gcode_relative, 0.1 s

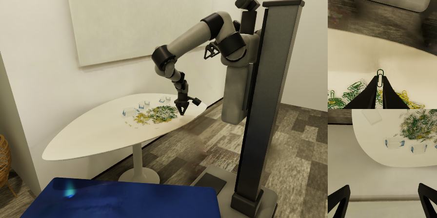R 275 -243 360, 57 1 -82, -3 100 -1, 90. L 289 24 54, 0 -1 -100, -17 98 -1, 7. Camera -319 979 540, 57 -73 -38, -79 -62 0

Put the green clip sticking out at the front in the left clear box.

T2 G91 G1 X11.2 Y5.4 Z5.0 A-0.6 B-0.5 C2.2 S5.8
